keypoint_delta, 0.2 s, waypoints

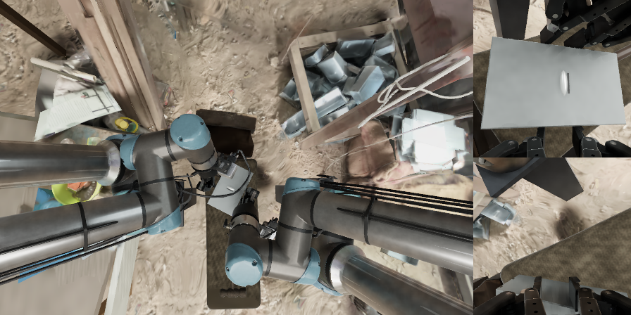R 37 716 -51, 6 92 39, -42 37 -83, 36. L -68 717 4, 9 94 -34, -43 -27 -86, 35. Camera 1206, 1 99 11, 100 -1 0

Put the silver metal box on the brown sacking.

R499500500495502498498498505 L502500499500499496504501504
